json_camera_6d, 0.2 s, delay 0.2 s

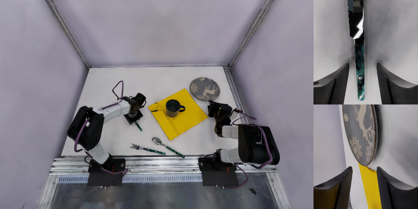R 348 -2 913, 19 -55 81, 5 83 55, 38. L -141 101 917, -19 25 95, 80 -53 30, 43. Camera 855, -2 -51 -86
{"right": {"position": [0.348, -0.002, 0.913], "rotation": [0.980, 0.065, -0.188, 0.050, 0.833, 0.550], "gripper": 0.038}, "left": {"position": [-0.141, 0.101, 0.917], "rotation": [-0.576, -0.811, 0.105, 0.796, -0.527, 0.297], "gripper": 0.043}}

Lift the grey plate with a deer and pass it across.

{"right": {"position": [0.348, -0.003, 0.913], "rotation": [0.980, 0.066, -0.188, 0.050, 0.833, 0.552], "gripper": 0.037}, "left": {"position": [-0.144, 0.105, 0.917], "rotation": [-0.578, -0.809, 0.103, 0.793, -0.529, 0.302], "gripper": 0.000}}
